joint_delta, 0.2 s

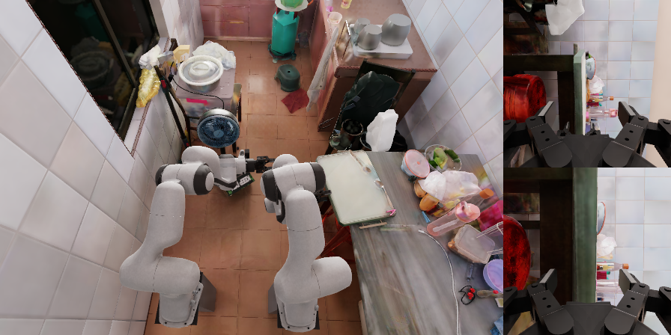R joints 16 51 -6 -126 -90 95 41, 458 -436 13, 21 -98 0, 0 0 100, 74. L joints -4 64 -15 -88 -98 109 19, 621 -156 39, 9 -100 0, 0 0 100, 75. Camera -131 -38 1259, 51 0 -86, 3 -100 2

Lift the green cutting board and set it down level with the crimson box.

R502484488401464505585501 L444552470567471553506501
